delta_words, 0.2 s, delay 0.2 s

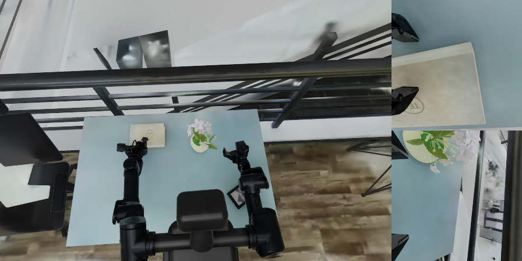R 207 1265 414, -17 58 80, 98 -1 21, 107. L -337 1391 460, 5 88 48, 13 -48 87, 72. Camera 1416, -1 93 38, 100 1 0

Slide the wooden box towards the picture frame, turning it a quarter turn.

L right 18 down 9 near 31 tipnear 1 close 3
